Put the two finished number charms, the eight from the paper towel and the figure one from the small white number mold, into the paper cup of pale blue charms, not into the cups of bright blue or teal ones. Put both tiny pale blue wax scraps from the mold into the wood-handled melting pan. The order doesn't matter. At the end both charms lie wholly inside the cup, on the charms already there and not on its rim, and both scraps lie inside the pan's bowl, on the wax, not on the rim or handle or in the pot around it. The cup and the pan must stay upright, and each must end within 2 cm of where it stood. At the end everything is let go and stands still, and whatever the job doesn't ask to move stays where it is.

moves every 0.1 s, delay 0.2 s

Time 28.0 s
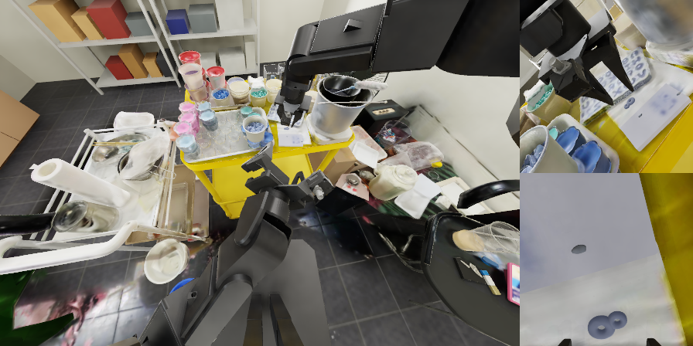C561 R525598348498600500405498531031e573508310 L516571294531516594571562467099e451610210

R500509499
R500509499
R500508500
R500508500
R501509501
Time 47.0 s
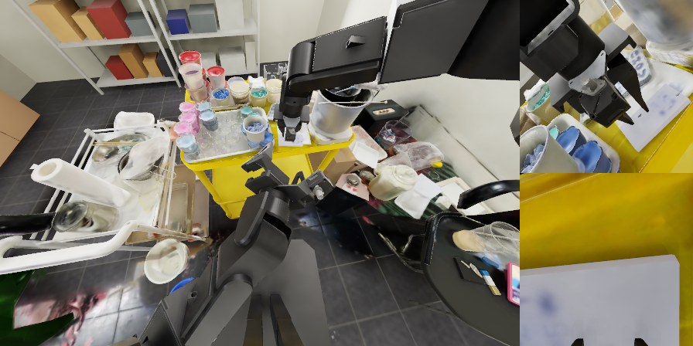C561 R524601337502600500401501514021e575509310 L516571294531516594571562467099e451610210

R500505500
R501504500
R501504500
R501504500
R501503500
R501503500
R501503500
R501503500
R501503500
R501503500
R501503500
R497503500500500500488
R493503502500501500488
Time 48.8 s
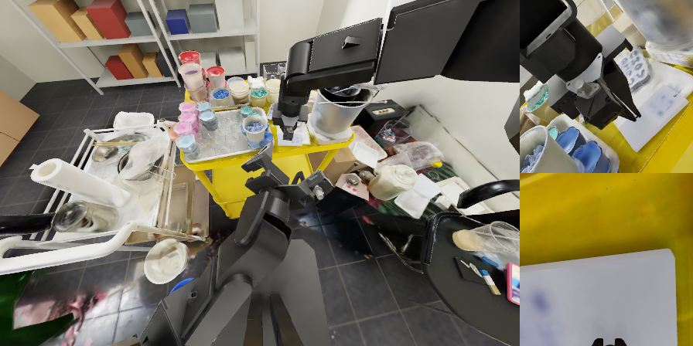C561 R524602339501600499401501516005e574509310 L516571294531516594571562467099e451610210

R497499497
R497494497
R497488497
R496482497
R496483499
R495486499
R495491497
R495492496
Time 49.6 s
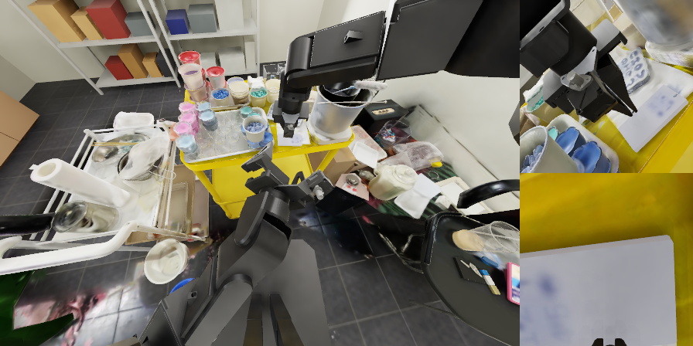C561 R524599339502600500401502516005e574508310 L516571294531516594571562467099e451610210

R495492496
R496493499
R498496500
R498498500
hold
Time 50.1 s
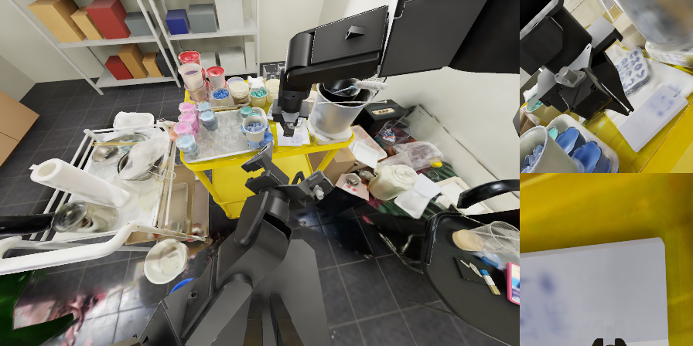C561 R523598338502600499401502515005e573506310 L516571294531516594571562467099e451610210

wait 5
R499492503500501500500
R498486506499503499500
R500475513500504498500
R502469518501506498500
R512466523502508498500
R518469522502508499500
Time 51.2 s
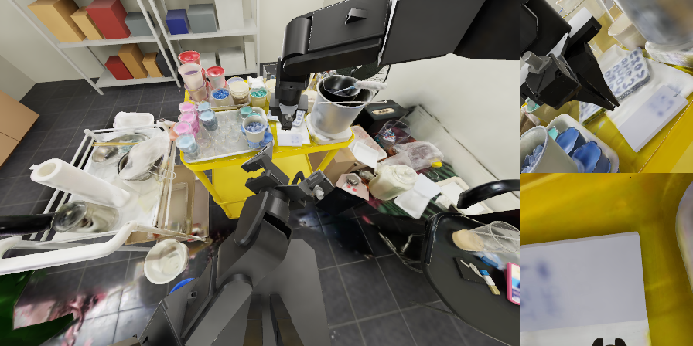C561 R521587340503600496402503518005e572499309 L516571294530516594571562467099e451610210

R525468521503509499500
R529466520502509500500
R535462522502510501500
R538461525504511500500
R538470523504510500500
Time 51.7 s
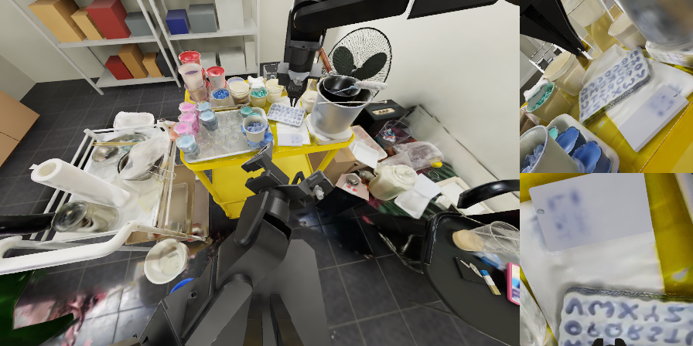C561 R528572346502600496404503527005e574489305 L516571294531516594571562467099e451610210

R539478521503509499500
R543490517502509499500
R546494517502508500500e527505494
R546501515502508500500e529511495
R540508513501509502500
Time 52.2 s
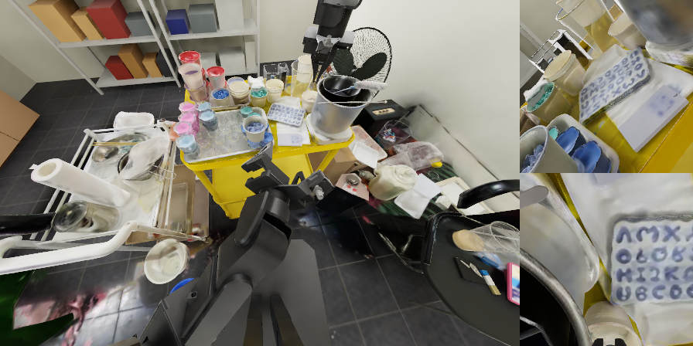C561 R543561353502600499407502536005e581482301 L516571294530516594571562467099e451610210

R530519508499507501500
R526523507500507499500
R520524505500506499500
R514522502500505500500e512523504
R510513503500504500500e510517502
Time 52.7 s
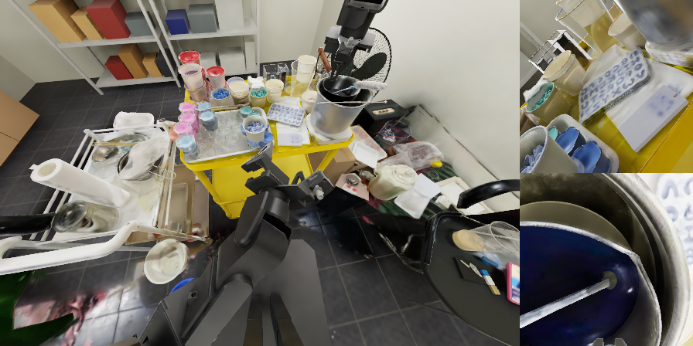C561 R554567357500600500410500544005e589486300 L516571294531516594571562467099e451610210

R507508502
R508504503500502499510
R508503503501502499510
R509503503501502499506
R508503503
